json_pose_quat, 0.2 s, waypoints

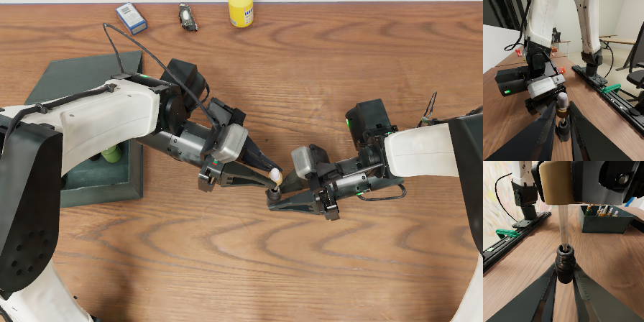R 245 -14 88, -22 95 -24, 97 22 -1, 22. L 245 -6 176, -31 -93 -17, -94 32 -5, 18. Camera 6 -4 711, 44 7 -90, 5 -100 -5
{"right": {"position": [0.245, -0.014, 0.088], "rotation": [0.484, -0.493, -0.614, -0.381], "gripper": 0.022}, "left": {"position": [0.245, -0.006, 0.176], "rotation": [0.512, 0.432, -0.632, 0.389], "gripper": 0.018}}

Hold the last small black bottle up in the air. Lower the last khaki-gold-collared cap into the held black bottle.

{"right": {"position": [0.246, -0.015, 0.088], "rotation": [0.483, -0.493, -0.615, -0.382], "gripper": 0.009}, "left": {"position": [0.247, -0.006, 0.162], "rotation": [0.517, 0.442, -0.628, 0.378], "gripper": 0.004}}
